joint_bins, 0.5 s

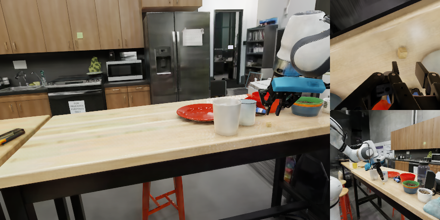R joints -7 -36 -7 -159 -16 143 43, 405 -110 63, 29 -17 -94, 70 71 9, 32. Camera 22 625 307, 80 -53 -28, -57 -82 -6

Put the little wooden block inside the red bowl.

125 151 128 122 124 156 129 93
